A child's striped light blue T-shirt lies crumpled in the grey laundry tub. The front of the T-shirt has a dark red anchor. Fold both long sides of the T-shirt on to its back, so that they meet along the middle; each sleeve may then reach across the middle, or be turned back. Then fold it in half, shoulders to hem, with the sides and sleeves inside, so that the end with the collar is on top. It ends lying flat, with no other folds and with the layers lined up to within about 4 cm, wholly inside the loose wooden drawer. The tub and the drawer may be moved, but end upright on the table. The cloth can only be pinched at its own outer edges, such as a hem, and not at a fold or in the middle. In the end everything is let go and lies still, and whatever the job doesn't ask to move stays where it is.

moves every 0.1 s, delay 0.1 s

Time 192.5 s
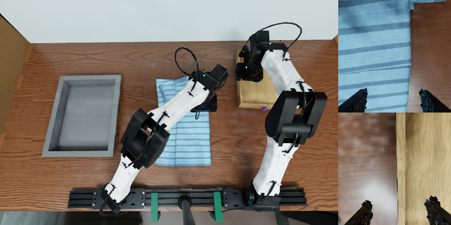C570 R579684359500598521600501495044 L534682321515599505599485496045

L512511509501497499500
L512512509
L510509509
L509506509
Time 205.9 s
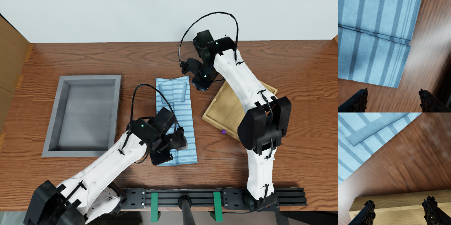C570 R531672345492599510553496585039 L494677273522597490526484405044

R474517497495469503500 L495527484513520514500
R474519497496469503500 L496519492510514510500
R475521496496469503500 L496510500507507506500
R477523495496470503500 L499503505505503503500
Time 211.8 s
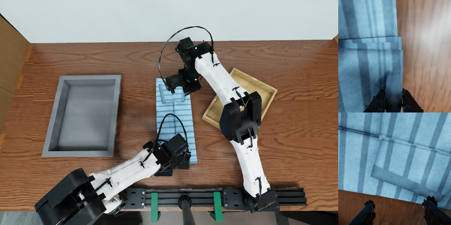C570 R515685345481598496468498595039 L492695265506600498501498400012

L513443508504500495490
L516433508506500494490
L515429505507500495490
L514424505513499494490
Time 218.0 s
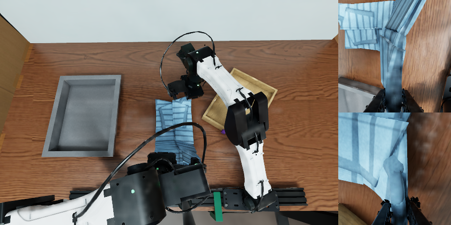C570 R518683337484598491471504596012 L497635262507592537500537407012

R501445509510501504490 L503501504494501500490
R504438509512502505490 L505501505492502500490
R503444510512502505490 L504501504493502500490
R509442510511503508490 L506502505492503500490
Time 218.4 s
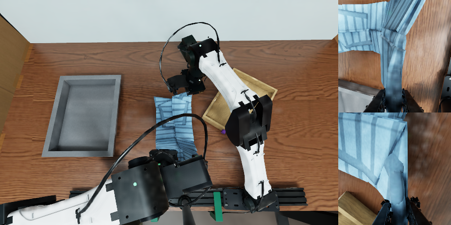C570 R518674338483598494471500596012 L498635263507594533500533406012

R516443511510504510490 L508503507491504500490
R523440512509505512490 L510504509490504500490
R516448511509503511490 L508503505492504499490
R516448510510503513490 L511502506493505499490
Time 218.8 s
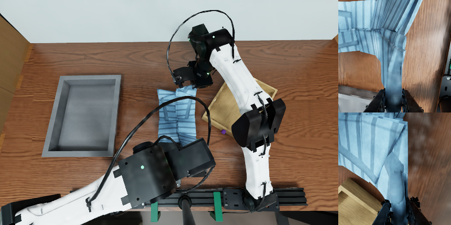C570 R523663341479598500475495597012 L500636266507597525498525403012

R518449508509504516490 L513502509493506499490
R524445507509505518490 L516504513493506499490
R532447508509506518490 L518505515495507499490
R533451507509506517490 L521503516497508498490
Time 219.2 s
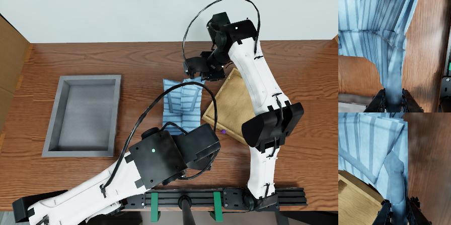C570 R531654344469595506482488598012 L503637269507598518493518402012

R532457506508506517490 L522502518498508498490
R533465506507506513490 L523501520499508498490
R535471507506506510490 L524501522499509498490
R536474507506506507490 L525501523499509498490
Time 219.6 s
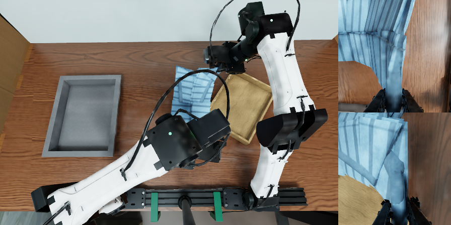C570 R544646348460591514493482598012 L510637275508598516486517402012

R525474506506503506490 L518502517499507499490
R526477508508504505490 L518502517499507499490
R529483510508505504490 L520501520500507498490
R538488512508507504490 L523501524499508498490
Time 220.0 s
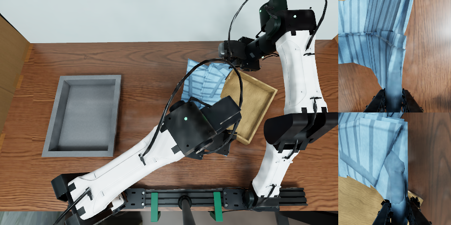C570 R555642350459589519500479598012 L517637281510598515479517404012

R530490507506505504490 L517503518499506499490
R529490506506505501490 L517503518499507499490
R531488506507506497490 L519502519500508499490
R537488508508507495490 L522503523501508499490
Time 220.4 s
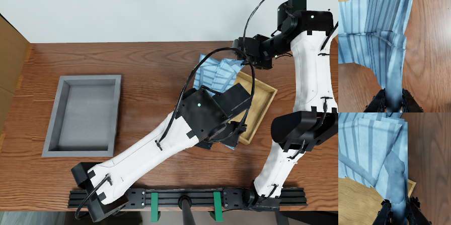C570 R566643353461588526507475597012 L524637287512598515472518406012

R545489507507509494490 L522505524502508499490
R548489507507509495490 L522506525503508499490
R548489508508509496490 L522504526504509498490
R535489507507507498490 L516504520503507499490
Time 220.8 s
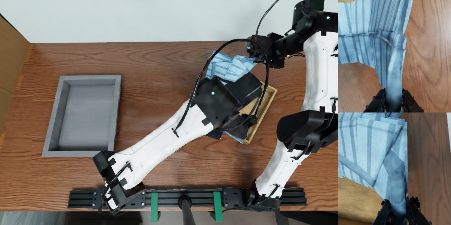C570 R579643356468589533515470594011 L532638294515597517465521409012

R534491507507507495490 L517504522505507498490
R537492508507507491490 L521504526507507496490
R540493507506508489490 L522504528508507496490
R546494505506510487490 L521507530509507497490
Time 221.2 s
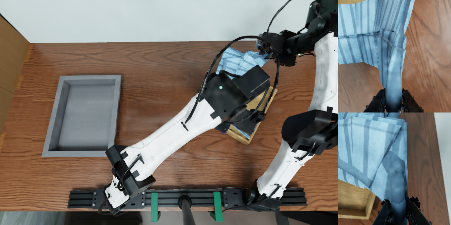C570 R590642359477588540519463591011 L539638300520596521459528413012

R549494506506510486490 L523508532510508497490
R543493503505509488490 L518507528508507498490
R541489504506508487490 L517516527506506499490
R541488507506508486490 L518523529505506499490
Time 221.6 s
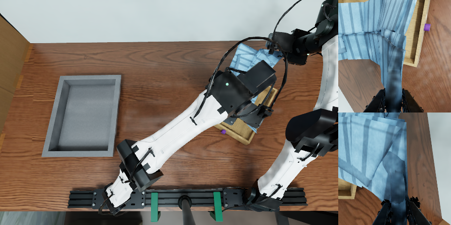C570 R603643362492588547522456587012 L547640308527592527454537420012

R536489505505507487490 L515525526503505500490
R529488505506506489490 L508535520498503503490
R522487507507504490490 L505540515495502504490
R517488505507503492490 L505543513493501503490
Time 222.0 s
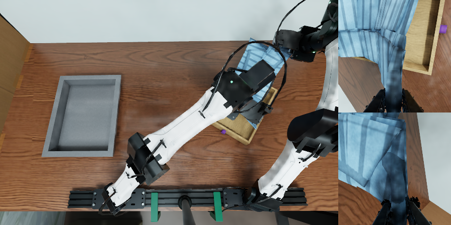C570 R611642366505586552521449583012 L552649314527592528449538423012

R513486501506502494490 L504534510494501502490
R510480499506502494490 L503536509494500502490
R509473499508502494490 L503539508494500502490
R509470500509502494490 L502543508494500502490
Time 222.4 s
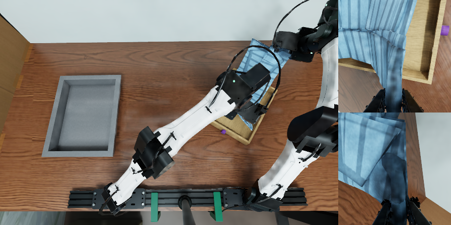C570 R614644368510584553520446582012 L554659316524594523448533421012

R507469498511502493490 L499551507492500504490
R505469496513501491490 L497556506490500506490
R503470493511502492490 L498558506490500506490
R502469492508502493490 L500556507492500504490
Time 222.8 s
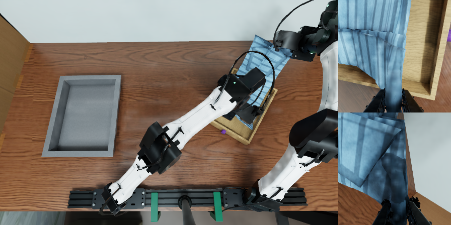C570 R616642369515579560517438577012 L555672318520596518446526420012

R500474492505503494490 L501548508495500501490
R497479491504503495490 L501543508497499500490
R492489487504502496490 L495536504496499501490
R490494484505502497490 L492532500495499503490
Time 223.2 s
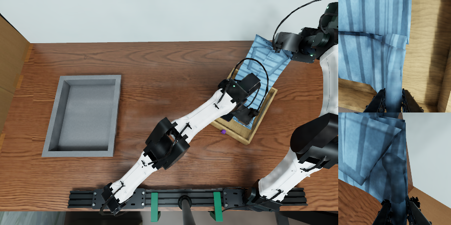C570 R616641367519577560516437576012 L557683320520597516446524419012

R490496483505502498490 L492524500495499503490
R493490488505501498490 L493518501496499502490
R494490490504501499490 L494517501496499501490
R494489491505501499490 L494515502497499501490
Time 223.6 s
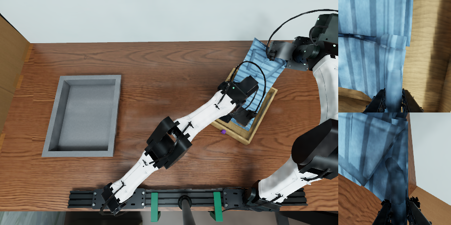C570 R613646363521577561515436576012 L556687320518597514446522419012

R493490491505501499490 L494515502497499501490
R493488492505501499490 L494515502497499501490
R494488493505501499490 L493515501497499501490
R495488494505501499490 L495512499
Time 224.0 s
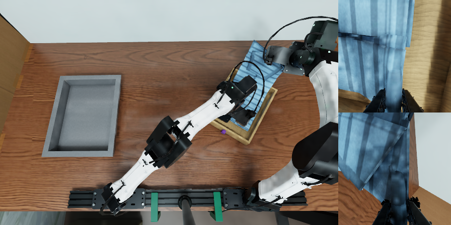C570 R612649361521577561515436575012 L556689320518597513447521418012

R495488494504501499490 L498506499
R495488494504501500490
R497485496505501499490
R498483498505501499490
